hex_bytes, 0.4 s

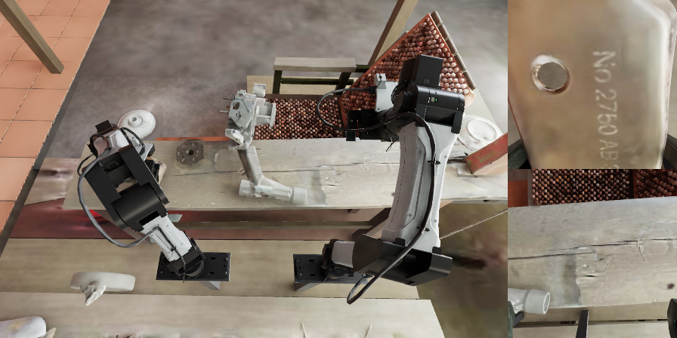R 286 527 396, 1 87 48, 100 0 -2, 98. L -345 789 386, 0 100 7, 100 1 -7, 74. Camera 845, 1 88 48, 100 -1 0

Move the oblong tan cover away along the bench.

80080080080080080000081C6CA88E7FD8047C3A88
